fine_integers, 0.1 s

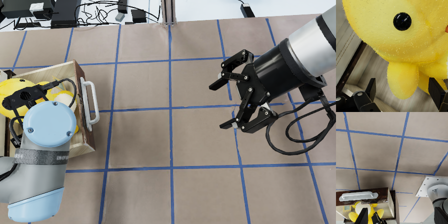R 369 -110 377, -8 63 -77, -99 -12 1, 88. L 394 351 232, 30 56 -77, 63 -72 -29, 75. Camera 175 -24 784, 42 3 -91, -2 -100 -5
36856,-11008,37719,-19437,17258,7082,8778,39401,35146,23229,-24568,-7802,-6617,7519

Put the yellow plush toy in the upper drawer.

36882,-11030,37742,-19419,17278,7075,8777,37600,31640,28110,-24553,-7828,-6709,8780
